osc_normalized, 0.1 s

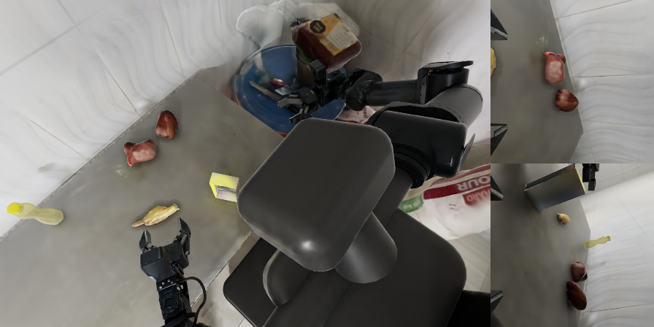R 318 -368 95, 39 89 -21, 86 -44 -26, 87. L 327 168 158, 83 -43 -35, -47 -88 -3, 83. Camera 94 105 833, 25 -30 -92, -76 -65 0

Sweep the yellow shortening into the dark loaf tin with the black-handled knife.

[-0.005, -0.138, -0.092, -0.092, 0.040, -0.156, -0.51, -0.033, -0.073, -0.012, 0.017, 0.031, -0.096, -0.24]
